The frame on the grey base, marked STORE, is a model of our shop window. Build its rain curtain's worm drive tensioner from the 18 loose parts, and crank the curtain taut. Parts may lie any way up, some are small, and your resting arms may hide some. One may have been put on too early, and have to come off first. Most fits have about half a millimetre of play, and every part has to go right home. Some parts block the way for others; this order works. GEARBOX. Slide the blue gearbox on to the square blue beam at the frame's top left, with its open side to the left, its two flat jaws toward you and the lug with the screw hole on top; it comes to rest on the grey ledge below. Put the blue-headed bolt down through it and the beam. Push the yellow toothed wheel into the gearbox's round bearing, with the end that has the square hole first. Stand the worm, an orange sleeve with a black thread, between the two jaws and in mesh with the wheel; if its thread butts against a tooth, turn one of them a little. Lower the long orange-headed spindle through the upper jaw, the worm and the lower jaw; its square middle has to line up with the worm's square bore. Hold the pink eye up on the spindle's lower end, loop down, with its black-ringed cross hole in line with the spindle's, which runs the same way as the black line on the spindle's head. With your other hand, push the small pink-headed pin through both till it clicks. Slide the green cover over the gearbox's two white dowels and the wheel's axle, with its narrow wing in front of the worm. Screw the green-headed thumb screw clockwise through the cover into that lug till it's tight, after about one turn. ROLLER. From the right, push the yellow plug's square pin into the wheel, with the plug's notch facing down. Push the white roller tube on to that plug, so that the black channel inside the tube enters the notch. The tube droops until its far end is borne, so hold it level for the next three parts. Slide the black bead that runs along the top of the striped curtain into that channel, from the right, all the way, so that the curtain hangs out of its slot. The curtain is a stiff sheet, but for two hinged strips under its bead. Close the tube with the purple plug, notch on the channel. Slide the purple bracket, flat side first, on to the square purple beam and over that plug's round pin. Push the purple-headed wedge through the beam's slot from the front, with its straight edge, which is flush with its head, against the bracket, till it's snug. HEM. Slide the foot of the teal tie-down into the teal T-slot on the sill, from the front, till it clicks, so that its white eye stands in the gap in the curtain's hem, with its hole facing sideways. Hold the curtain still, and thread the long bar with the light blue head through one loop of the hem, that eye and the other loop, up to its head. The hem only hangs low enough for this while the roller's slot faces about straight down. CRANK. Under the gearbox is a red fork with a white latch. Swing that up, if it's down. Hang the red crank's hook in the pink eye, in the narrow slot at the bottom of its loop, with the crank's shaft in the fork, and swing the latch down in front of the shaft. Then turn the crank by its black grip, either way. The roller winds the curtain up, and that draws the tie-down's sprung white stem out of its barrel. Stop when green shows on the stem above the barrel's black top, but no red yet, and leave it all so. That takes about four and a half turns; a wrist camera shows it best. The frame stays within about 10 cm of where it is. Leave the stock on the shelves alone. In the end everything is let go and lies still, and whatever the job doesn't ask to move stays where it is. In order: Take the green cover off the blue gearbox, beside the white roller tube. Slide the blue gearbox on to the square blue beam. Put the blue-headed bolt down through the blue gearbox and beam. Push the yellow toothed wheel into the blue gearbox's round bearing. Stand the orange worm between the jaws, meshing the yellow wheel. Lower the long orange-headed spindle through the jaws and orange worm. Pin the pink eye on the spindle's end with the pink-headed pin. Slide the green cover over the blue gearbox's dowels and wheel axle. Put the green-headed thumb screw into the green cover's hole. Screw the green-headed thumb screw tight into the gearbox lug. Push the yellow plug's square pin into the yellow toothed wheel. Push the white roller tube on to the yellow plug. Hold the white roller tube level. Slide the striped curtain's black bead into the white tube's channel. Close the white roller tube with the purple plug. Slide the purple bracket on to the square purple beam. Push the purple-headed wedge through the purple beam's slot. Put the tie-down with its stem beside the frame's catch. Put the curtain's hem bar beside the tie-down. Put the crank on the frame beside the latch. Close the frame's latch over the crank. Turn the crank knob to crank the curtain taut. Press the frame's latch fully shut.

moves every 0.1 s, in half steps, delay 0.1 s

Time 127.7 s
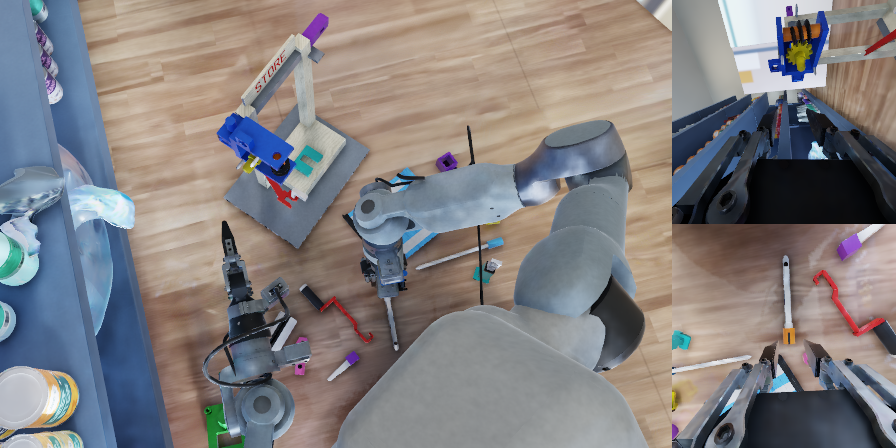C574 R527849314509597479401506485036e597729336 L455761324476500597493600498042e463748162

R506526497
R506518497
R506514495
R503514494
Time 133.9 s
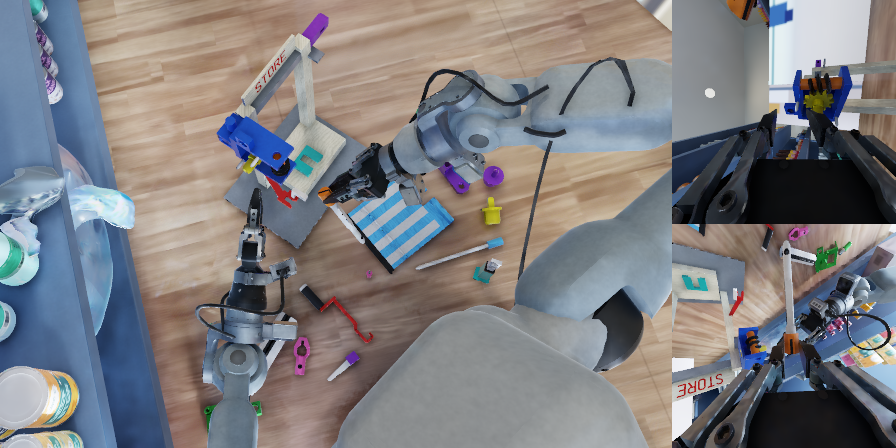C574 R494747334427566482491464407020e630661332 L468759339511471595497596529042e459753181

R471444536509484519490
R468440536509482522490
R473452533508486517490
R471454533506484519490
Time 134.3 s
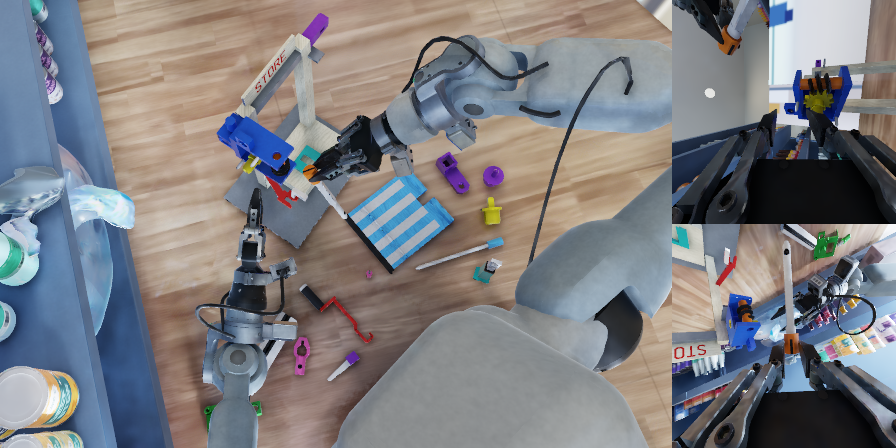C574 R489737340422558476506469405020e630666334 L468759339511471595497596529042e459753181

R465446533508478523490
R462444544511478526490
R465448544511480526490
R476468530505488517490
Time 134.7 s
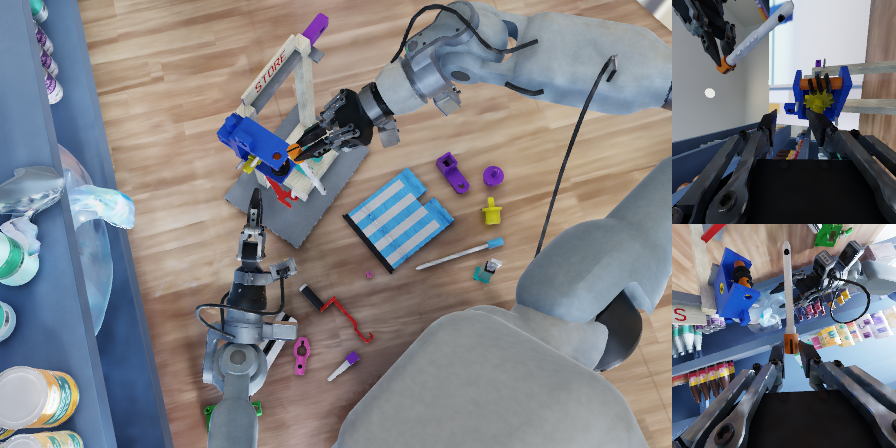C574 R483728345419546465527477407020e627674338 L468759339511471595497596529042e459753181

R479476528505488517490
R478476523508482520490
R479478525507488516490
R481482523507488516490
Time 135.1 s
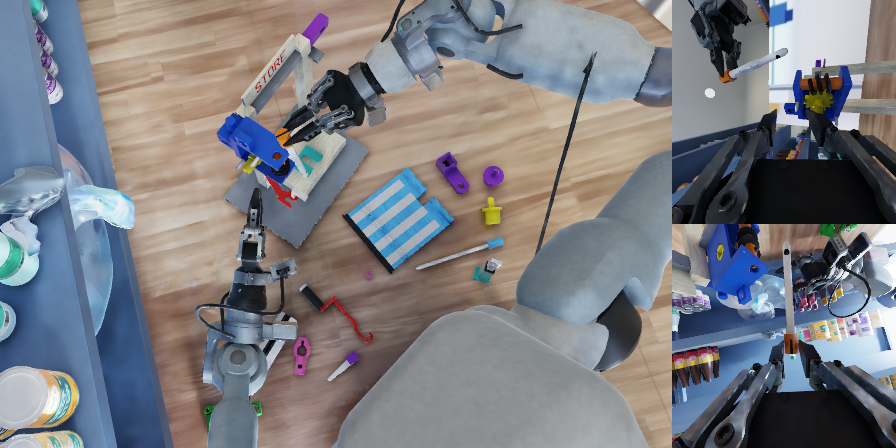C574 R479724348418539458538484409020e622683341 L468759339511471595497596529042e459753181

R482486519505486517490
R482490522504488516490
R488492519504492510490e478540509
R488494517505492511490e477538508
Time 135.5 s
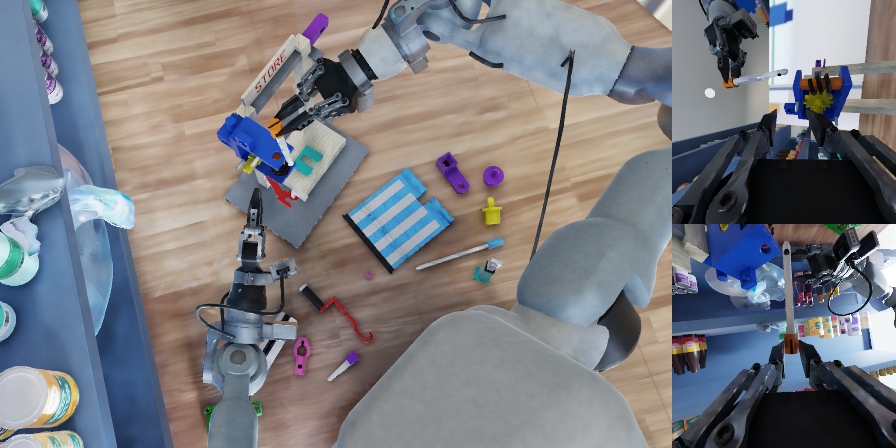C574 R476722351419533452548491413020e617691344 L468759339511471595497596529042e459753181

R488496514505490514490
R488502514504488513490
R487498515504490513490
R490498512503496509490
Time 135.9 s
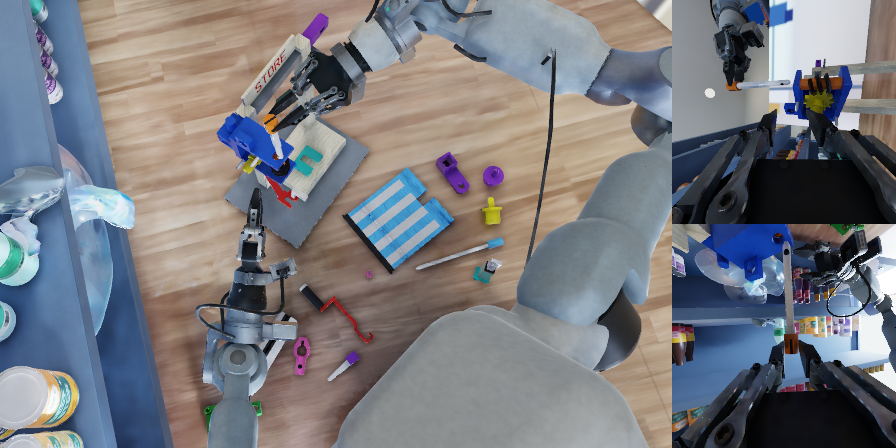C574 R474722352420527446556499417020e613697345 L468759339511471595497596529042e459753181

R496498507
hold
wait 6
R501506501499502499490
R501512501499504499490
